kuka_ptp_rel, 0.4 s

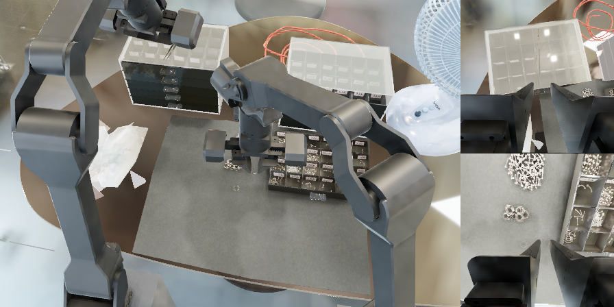R joints 41 117 92 -66 1 36, 290 18 48, 0 -3 -100, 8 -100 3, 11. L joints 1 109 111 -66 5 9, 453 229 208, 44 -7 -89, -15 -99 0, 23. Camera -119 -1 702, 55 9 -83, 16 -99 0

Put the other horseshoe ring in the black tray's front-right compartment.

R: PTP_REL {A1 -2.77, A2 -12.55, A3 -17.26, A4 4.11, A5 0.31, A6 -1.87}
R: GRIP(7.2)
L: GRIP(24.3)
